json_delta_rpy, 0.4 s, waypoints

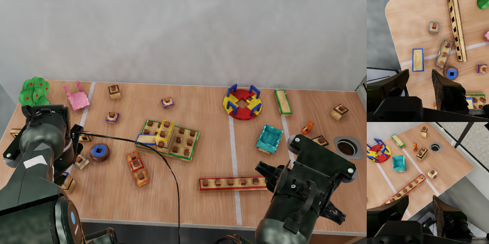R 135 -247 142, 37 -27 -89, -58 -81 0, 52. L 176 267 90, 4 23 -97, 97 -23 -2, 52. Camera -112 -31 712, 58 3 -81, 6 -100 0

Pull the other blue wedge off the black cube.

{"right": {"position": {"x": 0.0, "y": -0.2, "z": 0.1}, "rotation": {"roll": -0.1, "pitch": 0.0, "yaw": 0.0}, "grip": 0.53}, "left": {"position": {"x": -7.0, "y": 6.9, "z": -5.4}, "rotation": {"roll": 1.1, "pitch": -0.4, "yaw": 3.3}, "grip": 0.53}}
